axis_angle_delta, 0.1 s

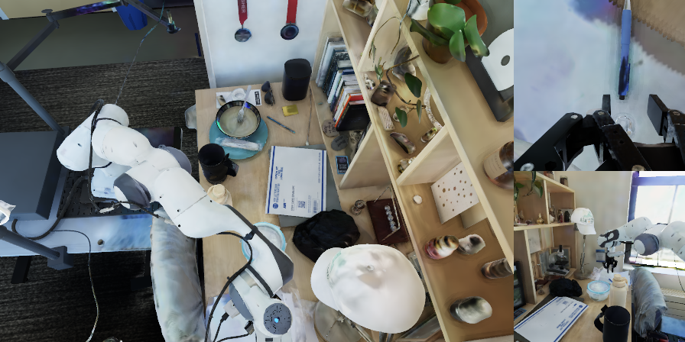R 492 -558 100, -10 11 -99, 77 64 -1, 41. Camera 474 -630 1266, 4 45 -89, 100 -9 0

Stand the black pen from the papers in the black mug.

position: 0.7 0.2 -1.0; rotation: 0.59 -0.15 -0.79 1.8; gripper: 4.1
